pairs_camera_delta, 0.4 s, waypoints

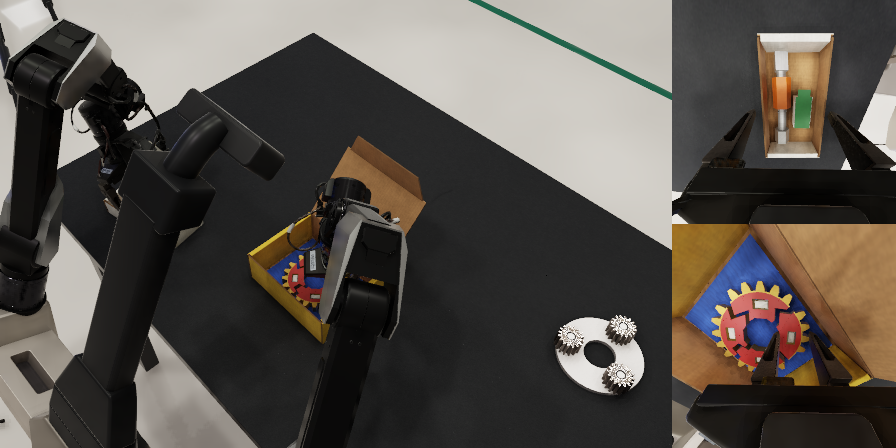R 7 93 1153, 1 40 92, 100 -4 1, 39. L -359 -55 1241, 32 79 53, -60 60 -53, 97. Camera 964, 0 -65 -76

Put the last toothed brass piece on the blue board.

R: position x=+0 y=-2 z=-1 grip=+15 | L: position x=-1 y=+3 z=-2 rotation rx=-0.1 ry=-1.3 rz=-1.4 grip=+1
